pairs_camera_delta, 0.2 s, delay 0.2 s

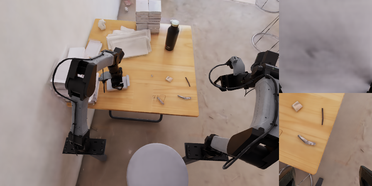R 390 -52 745, -23 -3 97, 96 -19 22, 77. L -127 -63 1005, 10 49 87, -13 -86 50, 87. Camera 867, 0 -48 -88

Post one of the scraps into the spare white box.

R: position x=-17 y=+11 z=+37 rotation rx=+8.0 ry=-13.1 rz=-15.5 grip=-11 | L: position x=+22 y=-11 z=-42 rotation rx=-2.0 ry=+14.9 rz=+3.9 grip=-3
